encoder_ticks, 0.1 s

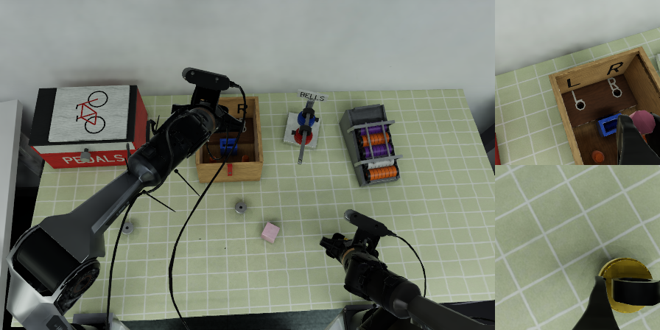R joints 34 65 -12 -44 35 98, 173 -285 52, 40 -20 -90, -47 -88 -1, 52. L joints -41 107 -96 21 44 -31, 434 11 230, 63 -21 -75, -32 -95 -1, 15. Camera -1 -7 909, 41 -6 -91, -5 -100 4
2440,2788,1915,1546,2444,3168,52,1577,3270,952,2287,2553,1692,15

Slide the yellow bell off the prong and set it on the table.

2513,2720,1847,1660,2590,3083,53,1577,3270,952,2287,2553,1692,0
